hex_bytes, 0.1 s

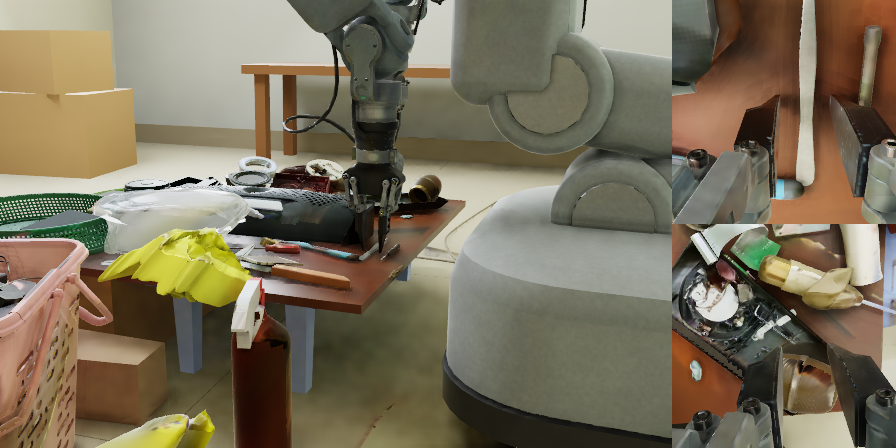R 108 188 1438, 0 100 1, 36 -1 93, 25. L 56 305 1097, -1 100 0, 92 1 -40, 26. Camera 318, 0 24 97, 100 0 0

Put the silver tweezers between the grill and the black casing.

800800800800800800BD6800800800800800800D2F
